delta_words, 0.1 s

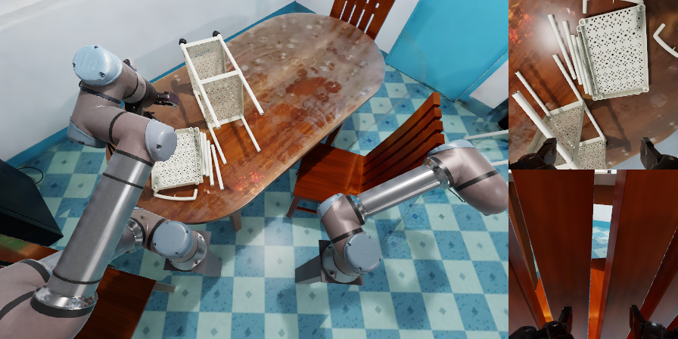R 789 1155 587, -80 49 35, 40 0 92, 64. L -290 592 542, 4 87 49, -100 2 4, 88. Camera 1021, 1 89 46, 100 -2 0

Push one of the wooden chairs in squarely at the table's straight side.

R left 13 up 2 away 3 tipaway 0 close 1
